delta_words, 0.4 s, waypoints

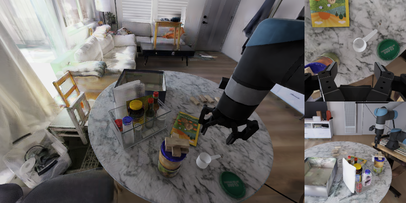R 219 313 234, 0 100 0, 89 0 -45, 64. Camera 516, 4 63 78, 100 -6 0

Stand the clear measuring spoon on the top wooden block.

R right 7 down 41 away 1 cw 39 open 1
